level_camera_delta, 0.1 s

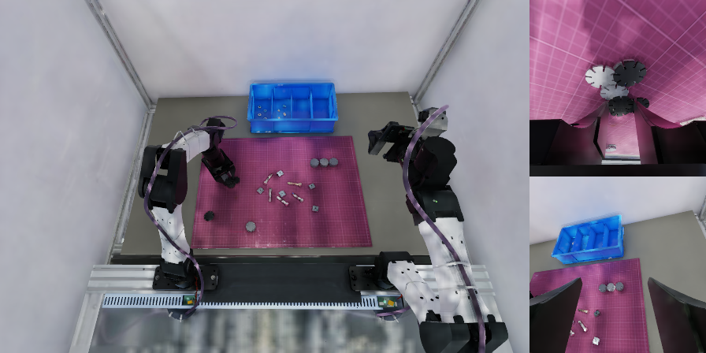R 299 635 464, -6 17 98, 96 28 1, 84. L -181 941 510, 8 100 5, 82 -9 56, 29. Camera 957, -4 88 48, 100 4 0

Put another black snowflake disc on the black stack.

R500500500 L499482497500502500495
